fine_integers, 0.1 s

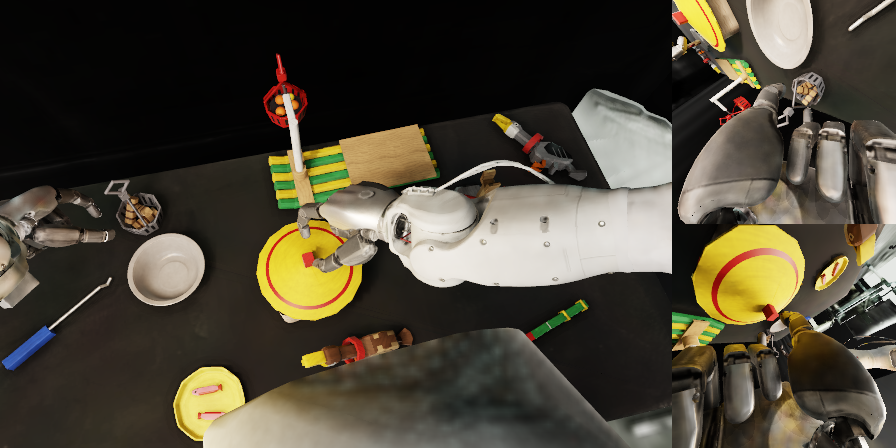R 446 14 122, -6 49 -87, -99 -14 0, 38, tips -56 -67 201, -54 -115 201, -28 -75 100, -8 -78 94, 10 -86 82. L 556 344 109, 3 -50 -86, 84 49 -26, 47, tips -50 68 197, -49 125 198, -26 77 97, -6 80 93, 13 86 84. Camera 180 34 788, 41 -8 -91, -20 -98 0
44564,1407,12179,-20721,18075,5433,3780,-5589,-6728,20104,-5386,-11505,20149,-2832,-7473,9959,-841,-7806,9361,989,-8587,8178,55640,34355,10882,13179,24644,-6472,4666,-5047,6841,19750,-4939,12482,19774,-2587,7718,9730,-559,7954,9313,1317,8631,8386

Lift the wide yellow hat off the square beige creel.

44432,1812,11503,-20729,18043,5444,3799,-5590,-6727,20104,-5387,-11507,20150,-2832,-7473,9959,-843,-7809,9358,989,-8588,8178,55648,34341,10910,13175,24630,-6483,4899,-5017,6911,19737,-4935,12472,19772,-2587,7718,9730,-559,7954,9313,1316,8633,8385
